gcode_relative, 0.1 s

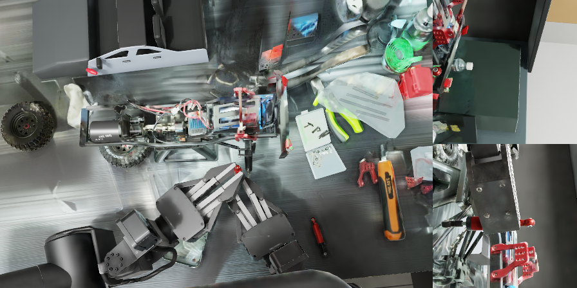R 248 -23 97, 92 39 -9, 38 -92 -5, 17. L 257 -17 169, 53 -84 7, -84 -53 9, 11. Camera 144 -24 852, 24 4 -97, -10 -99 -7

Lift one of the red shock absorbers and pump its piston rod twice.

T1 G91 G1 X-0.2 Y-0.3 Z0.1 A0.0 B0.0 C0.0 S17.7
T2 G91 G1 X0.0 Y0.0 Z0.0 A0.0 B0.0 C0.0 S0.0
